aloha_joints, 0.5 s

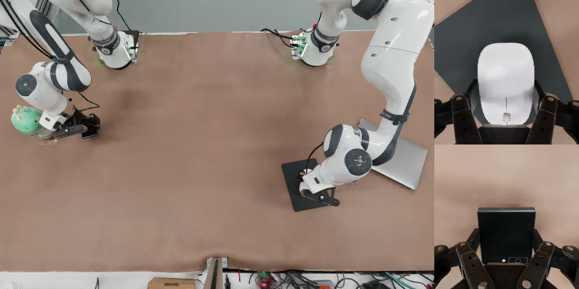R joints -16 10 7 -150 -5 161 -19, 428 -584 37, -1 -1 -100, 28 -96 0, 72. L joints -5 43 -9 -91 8 134 2, 680 389 42, -1 0 -100, -32 -95 0, 62. Camera 826 27 938, -33 -2 -94, 0 100 -2
[-0.087, 0.743, -0.153, -1.596, 0.143, 2.346, 0.036, 0.73, -0.282, 0.166, 0.128, -2.623, -0.086, 2.805, -0.336, 0.85]

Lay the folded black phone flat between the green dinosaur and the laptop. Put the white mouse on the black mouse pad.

[-0.087, 0.731, -0.149, -1.610, 0.144, 2.348, 0.041, 0.26, -0.298, 0.190, 0.138, -2.593, -0.076, 2.805, -0.371, 0.38]
